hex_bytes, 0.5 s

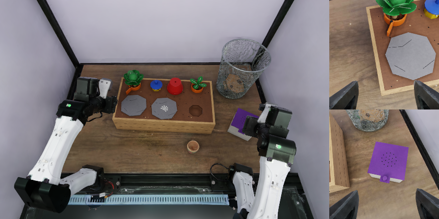R 359 678 354, 20 71 67, 96 0 -29, 60. L -241 689 473, 17 74 65, 97 0 -25, 60. Camera 938, 0 85 53, 100 0 0

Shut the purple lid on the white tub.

8008008008008008005B88008008057FF7EE7F35C4
